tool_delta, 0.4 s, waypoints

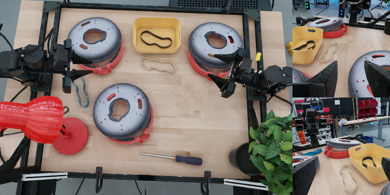R 254 825 302, -93 1 37, 37 12 92, 80. L -197 826 296, 96 27 5, 8 -10 -99, 32. Camera 1012, 1 98 22, 100 -1 0

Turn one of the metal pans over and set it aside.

R500500500 L497493505499457530498
